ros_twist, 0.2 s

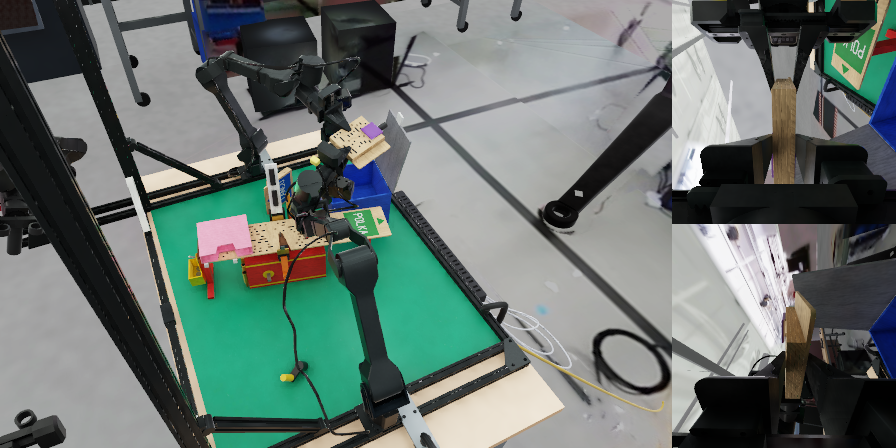R 164 79 303, 87 44 22, 12 25 -96, 20. L 192 139 322, 27 -94 -21, 13 25 -96, 20. Camera -272 -810 1052, 29 64 -71, 91 -41 0

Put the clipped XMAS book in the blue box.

right_twist: {linear: {x: -0.001, y: -0.002, z: 0.006}, angular: {x: 0.05, y: 0.01, z: 0.00}}
right_gripper: {position: 0.000}
left_twist: {linear: {x: 0.000, y: 0.000, z: -0.003}, angular: {x: 0.01, y: 0.03, z: 0.01}}
left_gripper: {position: 0.000}
